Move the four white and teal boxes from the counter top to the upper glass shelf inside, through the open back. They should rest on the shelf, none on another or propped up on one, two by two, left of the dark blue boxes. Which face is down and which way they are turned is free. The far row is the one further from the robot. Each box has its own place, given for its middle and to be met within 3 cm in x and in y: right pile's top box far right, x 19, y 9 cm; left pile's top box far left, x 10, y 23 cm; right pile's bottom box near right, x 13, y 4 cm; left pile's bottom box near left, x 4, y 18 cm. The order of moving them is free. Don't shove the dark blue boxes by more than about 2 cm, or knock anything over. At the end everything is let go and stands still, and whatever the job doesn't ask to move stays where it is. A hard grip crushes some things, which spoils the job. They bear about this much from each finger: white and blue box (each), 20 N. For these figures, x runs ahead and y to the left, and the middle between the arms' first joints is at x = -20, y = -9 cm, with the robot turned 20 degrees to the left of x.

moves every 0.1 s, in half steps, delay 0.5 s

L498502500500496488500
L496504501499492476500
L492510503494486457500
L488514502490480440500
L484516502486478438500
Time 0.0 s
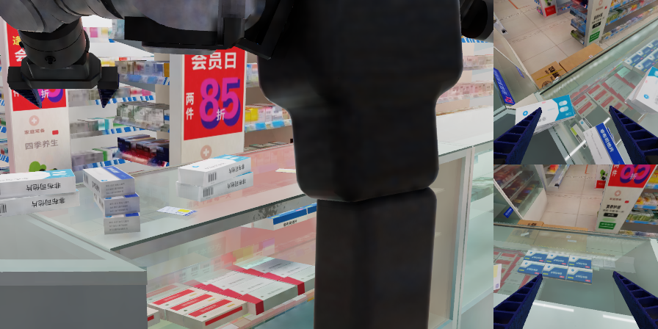C512 R581521629432555549558499581103e656494537 L422525500487558581599501515104e480484403

L482516500484476439500
L482518500479478445500
L480518501475480446500
L479518503472480450500
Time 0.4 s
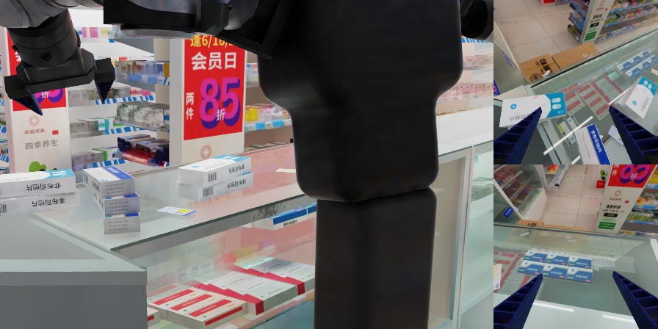C512 R581521629432555549558499581103e656494537 L421526501496562578595477523104e473479405

L476520501471480456500
L478522501469480460496
L475522503467480461500
L477522503464480467500
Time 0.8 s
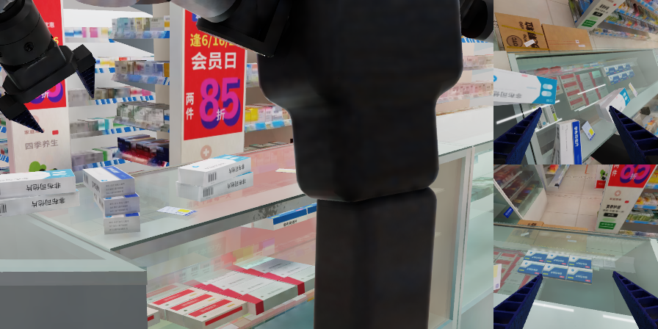C512 R581521629432555549558499581103e656494537 L418529501513570570572445542104e458470413

L475522503463478471500
L477520503463476475500
L477520503461474477500
L477520503460472481500
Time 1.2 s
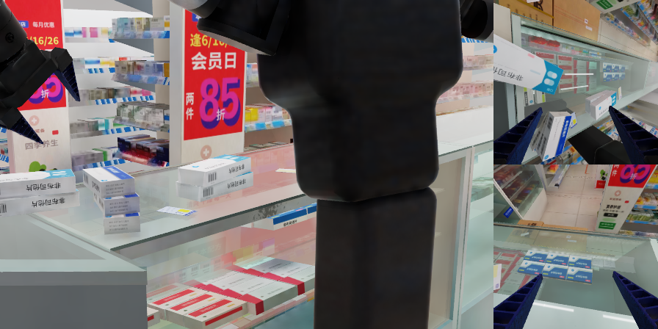C512 R581521629432555549558499581103e656494537 L415533502528577557544437563101e444464427

L477520503460468485500
L480520501461462489500
L482518502461460491500
L484516502463458493495
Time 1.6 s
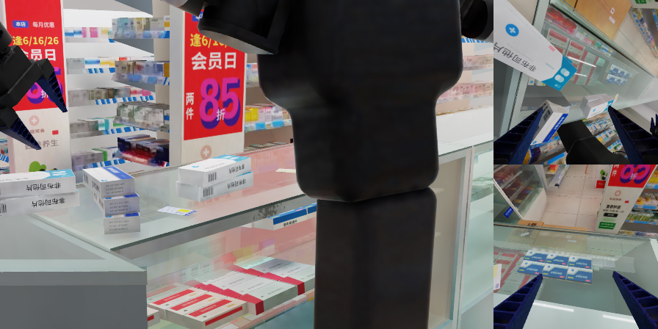C512 R581521629432555549558499581103e656494537 L411537503537583541519450584100e435463441

L483514504464456495495
L488510502474466499500
L494506503482478500500
L496504501492490501500
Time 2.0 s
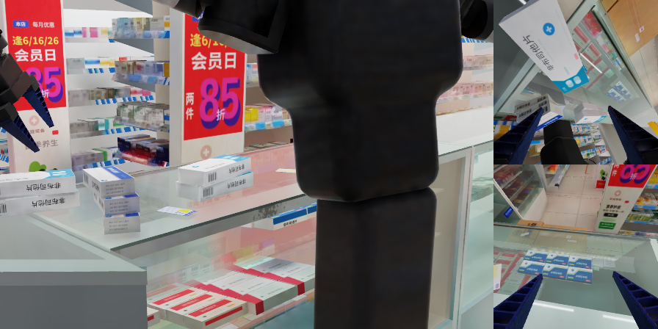C512 R581521629432555549558499581103e656494537 L407541504538589526491476597100e430464453

hold
hold
hold
hold
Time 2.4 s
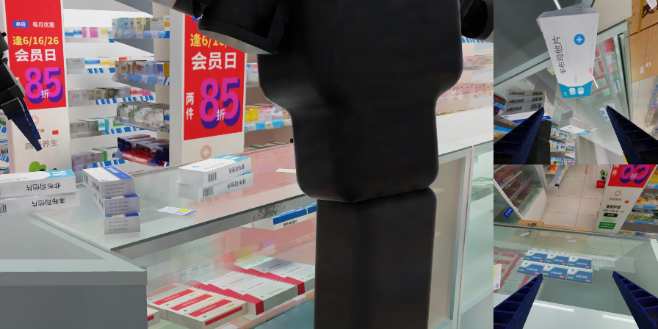C512 R581521629432555549558499581103e656494537 L404544504536592516464498593096e429464458

L500514500
L498528502
L500554500500500498494
L498570500500500498494
L499572496
L500566498
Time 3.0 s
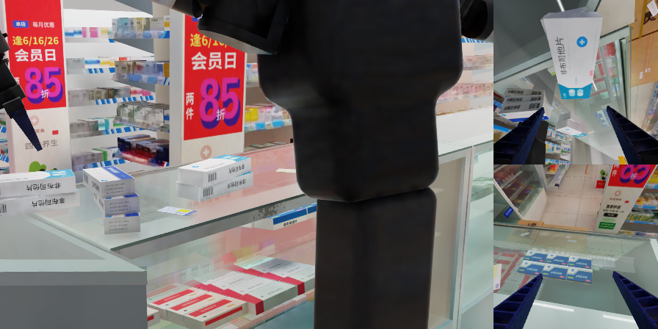C512 R581521629432555549558499581103e656494537 L403545505535593515461500592096e428464459

L500562498
L501558496
L501542496498498500494
L500528498498498500494
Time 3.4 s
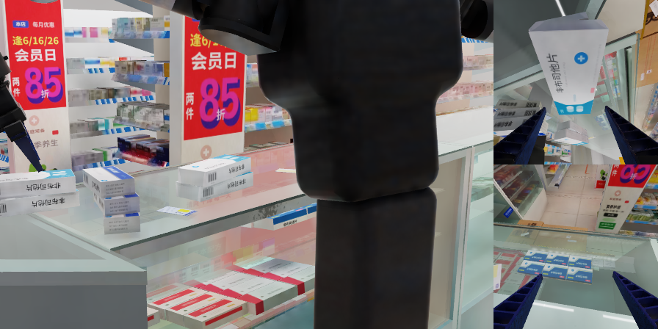C512 R581521629432555549558499581103e656494537 L403556505535592515462499592090e427468462

L500514500500500500488
L500506500500500500488
L498500500500500500488
L498500502500500500488
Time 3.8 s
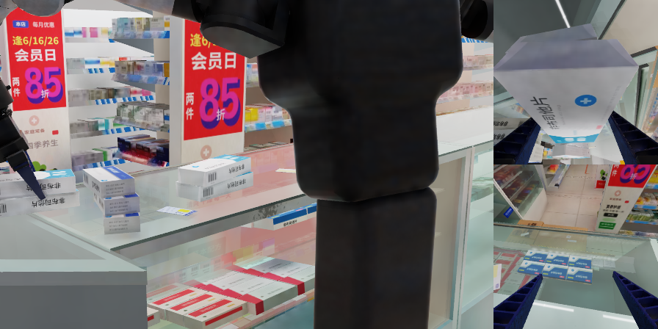C512 R581521629432555549558499581103e656494537 L403567505535592515462500592089e426472466

L500500502500500500488
L502500502500500500488
L502500500500500500488
L500500500500500500494
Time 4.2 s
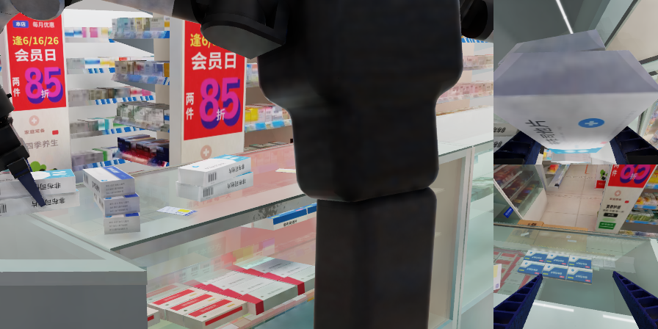C512 R581521629432555549558499581103e656494537 L403570505535592514462500592076e426474467

L500500500500500500494
L500500500500500500494
L500496500500498500504
L500490500
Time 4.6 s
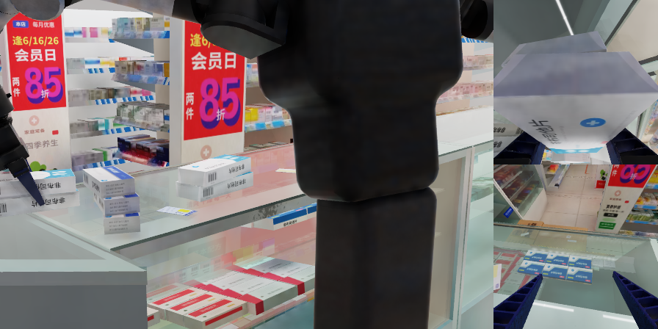C512 R581521629432555549558499581103e656494537 L403570505535593515461500592066e426474467

L501486508500482500500
L502486514500468500500
L506492519500456500500
L507498523500450500500
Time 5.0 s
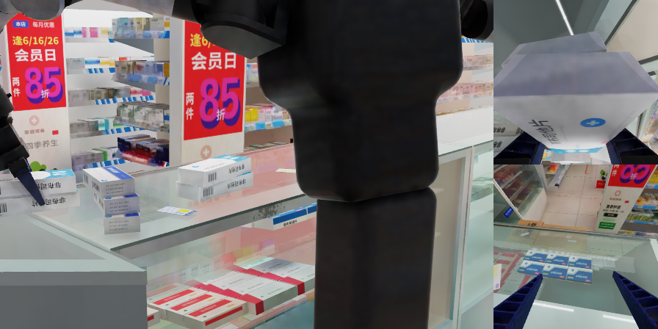C512 R581521629432555549558499581103e656494537 L403570505535592515461500592066e426473467

L509498521502448500500
L509498521502448500500
L508498517502448500500
L508498519502448500500
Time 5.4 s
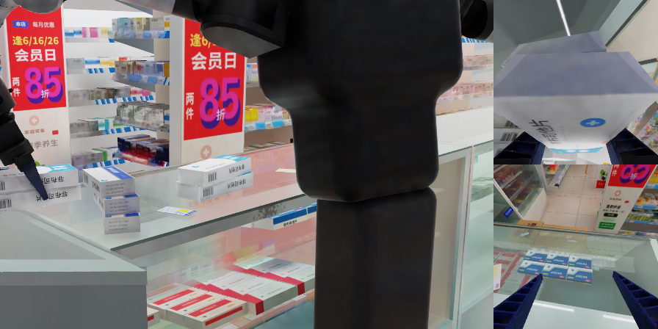C512 R581521629432555549558499581103e656494537 L403568507532593520446501584066e427471462

L508500515502452498500
L510502515502458498500
L505506509500474500500
L505510507500490500500
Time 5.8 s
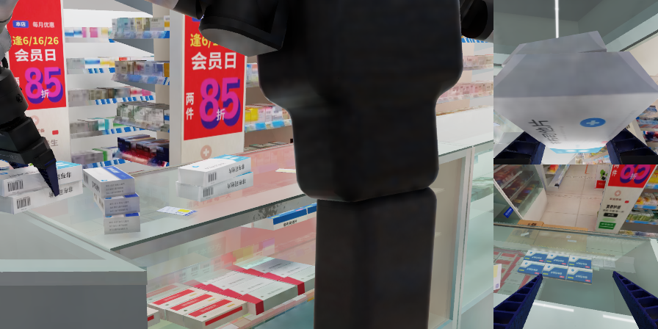C512 R581521629432555549558499581103e656494537 L403568511521593531417500556066e429466453

L502510502
L502508498
L500504500500500500524
L500502500500500500524
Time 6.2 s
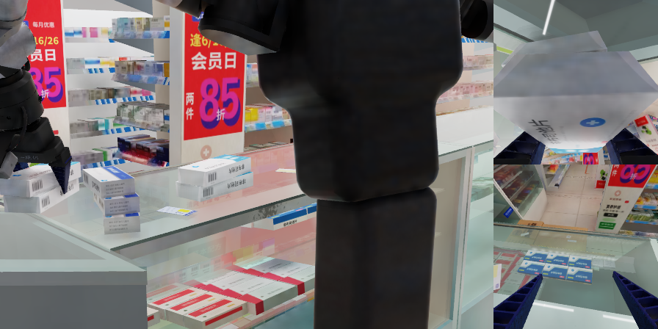C512 R581521629432555549558499581103e656494537 L404568514510593536403500526066e432465446

L500502500500500500515
hold
hold
hold
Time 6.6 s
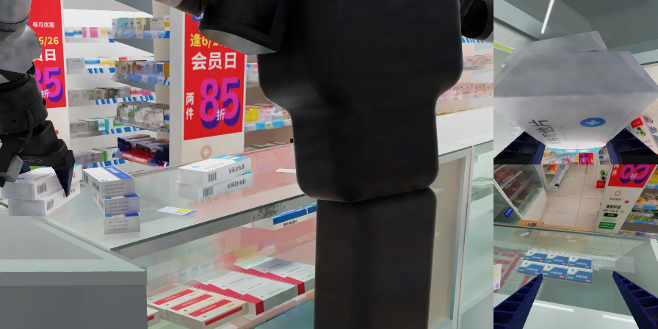C512 R581521629432555549558499581103e656494537 L404570514509593537403500523070e432465446

hold
L497490490504500499500
L494480481508500499500
L487466458514498498500
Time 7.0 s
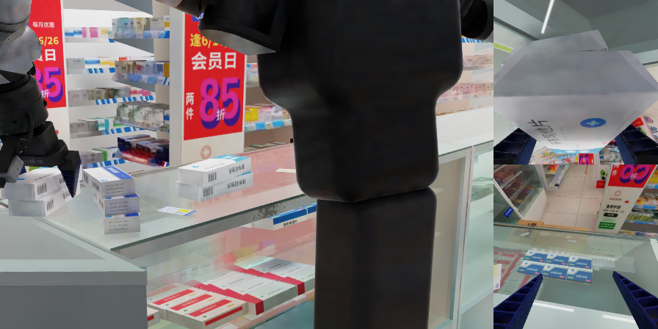C512 R581521629432555549558499581103e656494537 L404570514509593537403500523089e432465446

L487458444521498495500
L479472427525498493496
L480488423527498493500
L482500435519496494488
L486502454513496496488
L494500481506500499488
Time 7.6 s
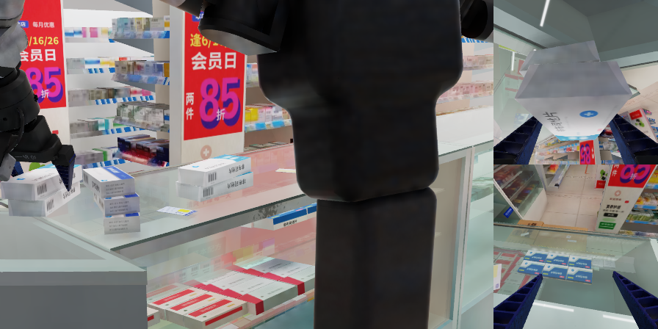C512 R581521629432555549558499581103e656494537 L403565509511589544403500524089e435464441

L497502492500500500488e503508492
L500498502502500500488
L500498502502500500488
L500498500500500500489
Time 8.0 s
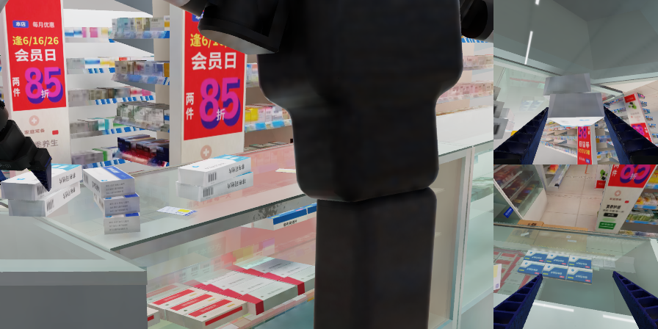C512 R581521629432555549558499581103e656494537 L401562496514580558403500523081e437465435

L500498502500500500492
L500498502500500500493
L502500500500500500494
L502500500500500500494
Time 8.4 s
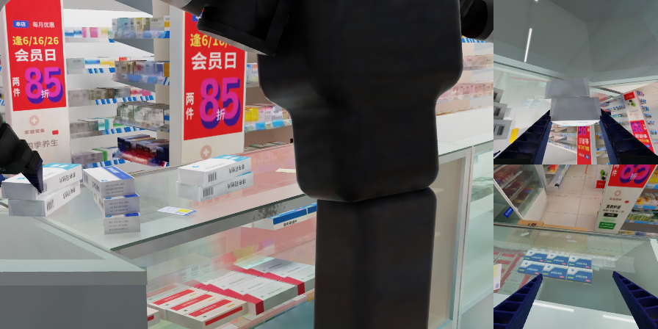C512 R581521629432555549558499581103e656494537 L400562494514579560403500523063e437467434

L500500502500500500504
hold
hold
hold
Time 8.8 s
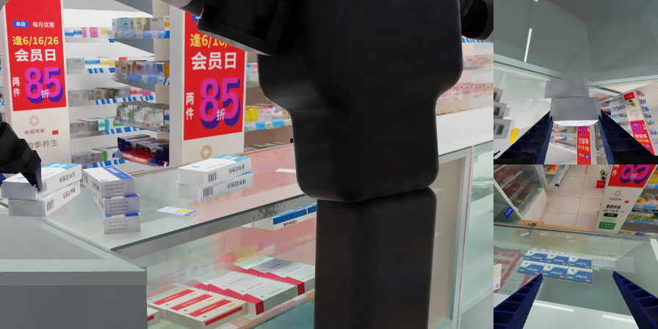C512 R581521629432555549558499581103e656494537 L400562494514579560403500523060e437467434

hold
L503482496502500500500
L507466493
L535438480510504497500
L562420470519508494500
L589432451521508495500e588514411
L610448446521510495500e600518414
L624462450517510496500
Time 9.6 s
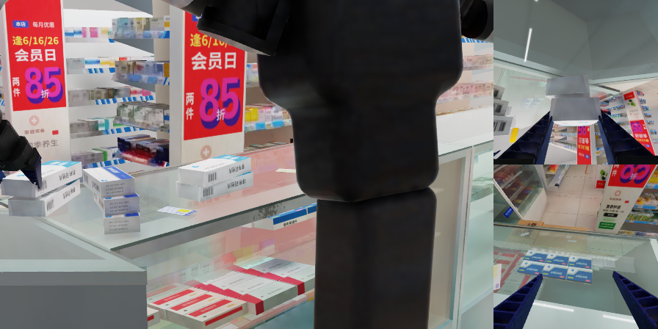C512 R581521629432555549558499581103e656494537 L400561494514579560403500523060e438467433

L626472450508510497500
L630488446504508499500
L630498444502508500500
L630514444498508500500
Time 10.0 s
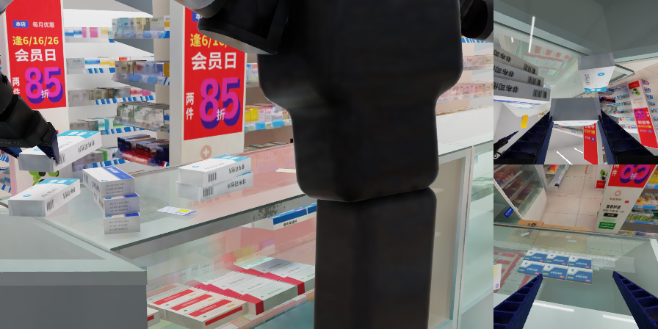C512 R581521629432555549558499581103e656494537 L414547485520571568404500527060e454467417

L626526444494506499500
L622544445492504501500
L618556447492504501500
L609570452490500501500
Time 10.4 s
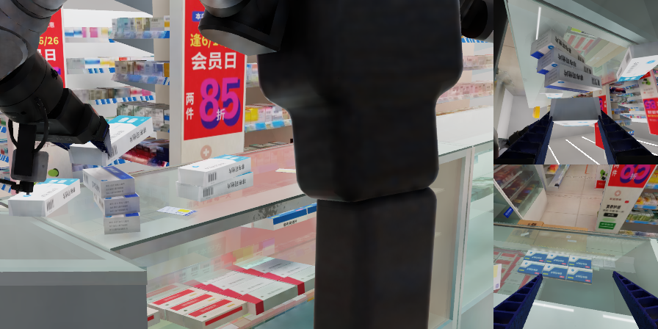C512 R581521629432555549558499581103e656494537 L439542474524566571406499533060e475465407

L603580455488498502500
L593592464487492504500
L586600471485486504500
L567606495483470504500
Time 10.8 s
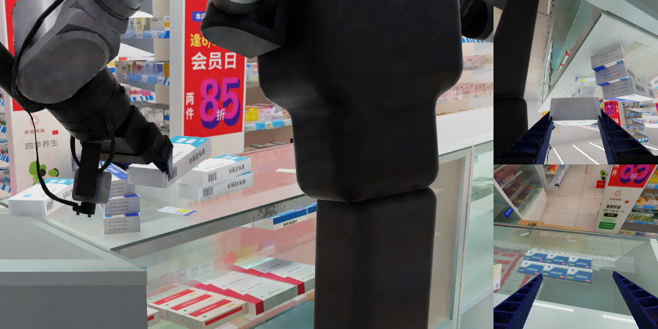C512 R581521629432555549558499581103e656494537 L461548463526569567407499537060e493462404

L551606515483456504500
L518588545490442501500
L494570564494434499500e535538507
L472550579498432500500
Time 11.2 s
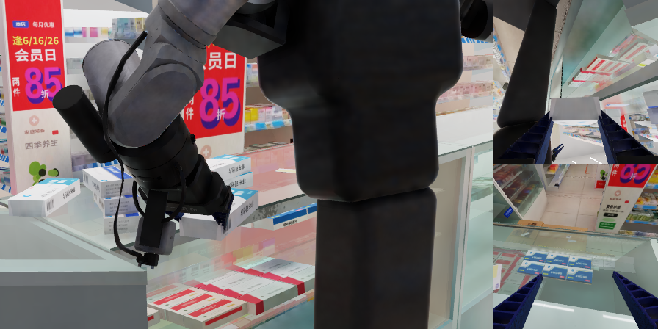C512 R581521629432555549558499581103e656494537 L482565453523576561407500536060e507464405

L465538586502432500500
L454530593504438501500
L449528596506442501500
L448528588504450501500e391608486
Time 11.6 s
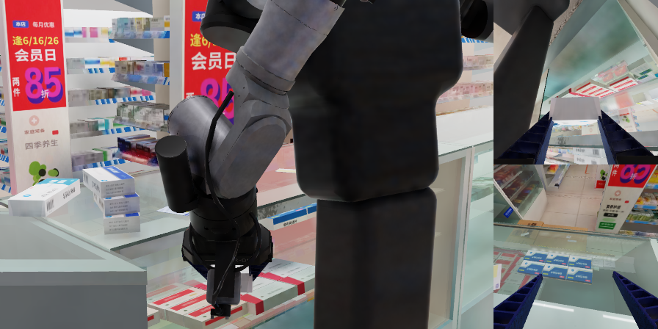C512 R581521629432555549558499581103e656494537 L490589455500584554400501499060e519473407

L457528583502460498500e447614505
L474516561502480498500
L481506538504490501500
L492502517
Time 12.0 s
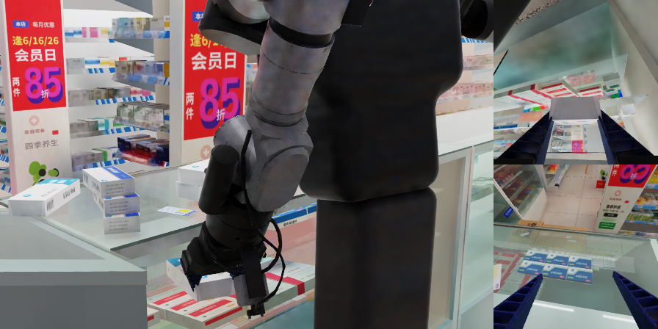C512 R581521629432555549558499581103e656494537 L481597470475584548411500454060e511482404

L497500506
hold
hold
L500502500500500500516
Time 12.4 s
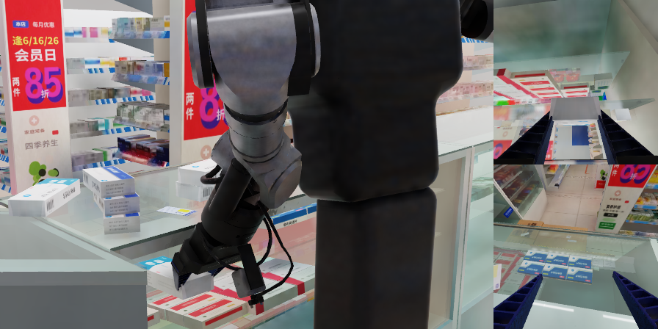C512 R581521629432555549558499581103e656494537 L473602483464584541425500434060e498499403

L500502500500500500516
L500500500505500505510
L500496500511500509500
L501500494520498519500
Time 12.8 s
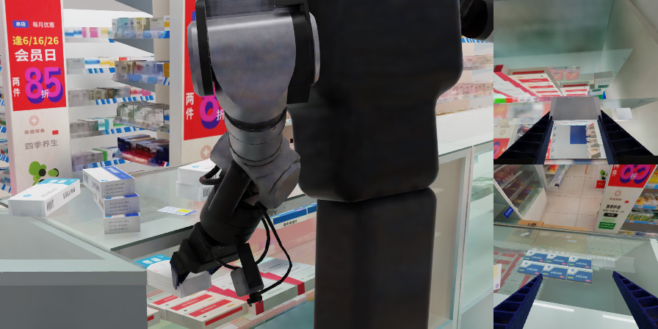C512 R581521629432555549558499581103e656494537 L472602484464583542425501433060e499501403

L499500494531498528500
L504506484534500533500e485534506
L509500495545504540500
L519490513557508546500e431590517
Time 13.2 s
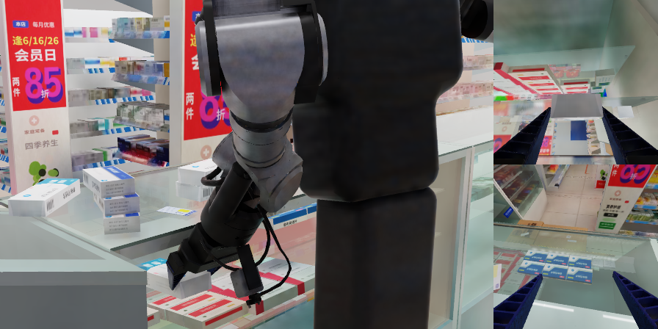C512 R581521629432555549558499581103e656494537 L472601485462581545425501434075e502501404

L523482521561514546500e453606536
L526488519546514532494e477586537
L517504506522508517494
L504504501507502507488
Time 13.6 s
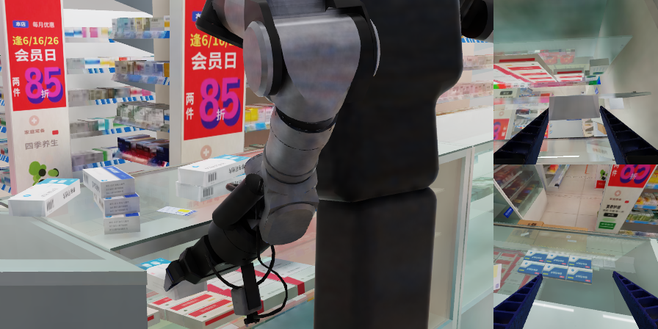C512 R581521629432555549558499581103e656494537 L469601483448568552428498430075e513503407

L504504501502500502488
L504500501500500500488
L502500500500500500490
L502500500500500500492
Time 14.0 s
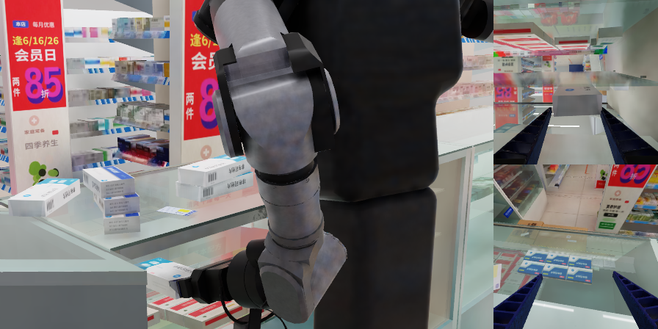C512 R581521629432555549558499581103e656494537 L471599485437533570425501433072e505518411

L502500500500500500494
L511498506502506500494
L519496511502512500504
L531494522504528499500
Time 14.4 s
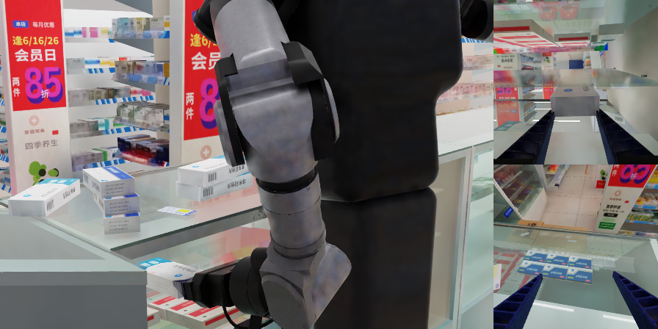C512 R581521629432555549558499581103e656494537 L471599485437530571425501433060e505520413

L544492534506538499500
L540496546506546499500
L535500553506550497500
L519502559504548497500
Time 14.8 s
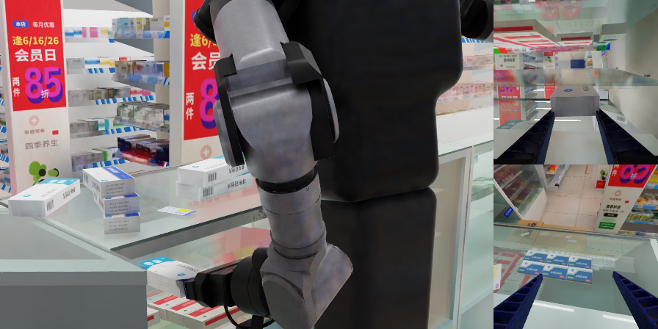C512 R581521629432555549558499581103e656494537 L473599486439530573424501435060e504520412

L512502564504544497500
L502502565503532496500
L496506560500520498500
L495504542500510498500
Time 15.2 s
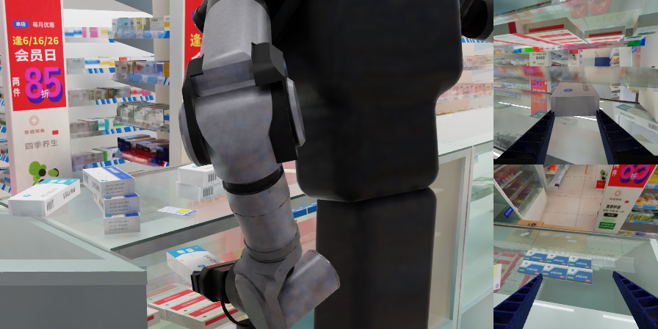C512 R581521629432555549558499581103e656494537 L481598493462528588409504460060e494521412

L494502528
L496502512498502500530
L497500506500500500530
L491498505501498504519
